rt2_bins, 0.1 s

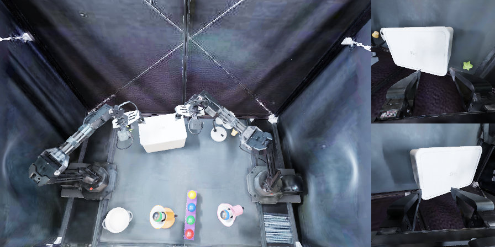R 287 9 236, -10 40 -91, -19 89 41, 62. L 246 234 242, 9 -41 -91, -18 89 -42, 62. Camera -219 6 1230, 44 -1 -90, 2 -100 3

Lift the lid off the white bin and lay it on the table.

0 129 128 124 128 128 128 0 128 128 124 128 128 128 0
